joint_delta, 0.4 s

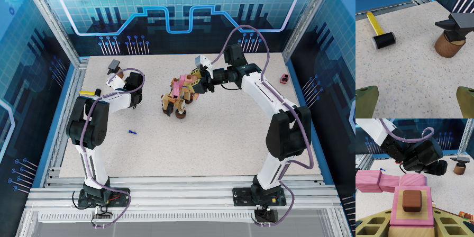R joints 16 102 87 -30 -63 -41, 370 -38 266, 4 95 -31, 100 -5 -4, 31. L joints -18 114 69 -8 -47 -58, 476 287 85, 61 58 -54, 76 -61 21, 81. Camera -165 -2 933, 49 1 -87, -1 -100 -2

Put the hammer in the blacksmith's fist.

R500509501501485502486 L536712748217315311501
